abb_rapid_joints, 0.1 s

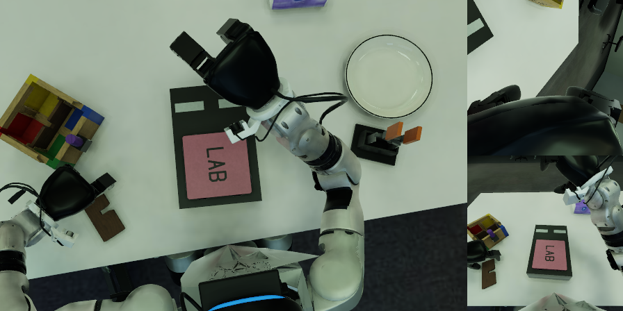R joints -59 -27 20 -11 -46 8 16, 364 11 288, 53 60 -60, 21 59 78, 56, tips -32 53 130, -33 116 124, -56 44 53. L joints -56 96 -96 13 38 -45 48, 208 274 13, -13 -7 -99, 41 -91 1, 67, tips 30 45 123, 34 125 125, 53 41 49. Camera 154 -9 780, 12 -2 -99, -16 -99 0
T_ROB_R: MoveAbsJ [-59.0,-27.4,20.3,-10.5,-45.8,8.2,16.3], vmax, fine, tool0;
T_ROB_R: g_MoveTo 55.6;
T_ROB_R: Set_thumb [-31.6,52.6,130.1];
T_ROB_R: Set_index [-32.6,116.3,124.5];
T_ROB_R: Set_middle [-56.1,43.9,53.1];
T_ROB_L: MoveAbsJ [-56.1,96.3,-96.3,13.4,38.1,-44.8,47.7], vmax, fine, tool0;
T_ROB_L: g_MoveTo 67.1;
T_ROB_L: Set_thumb [29.6,44.6,122.8];
T_ROB_L: Set_index [33.7,124.7,125.0];
T_ROB_L: Set_middle [52.7,40.5,48.8];

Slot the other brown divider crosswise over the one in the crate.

T_ROB_R: g_MoveTo 61.4;
T_ROB_R: Set_thumb [-31.5,53.4,130.0];
T_ROB_L: MoveAbsJ [-55.8,95.9,-96.6,14.1,38.7,-44.8,48.0], vmax, fine, tool0;
T_ROB_L: g_MoveTo 48.9;
T_ROB_L: Set_thumb [28.2,49.8,123.1];
T_ROB_L: Set_index [32.7,120.3,125.2];
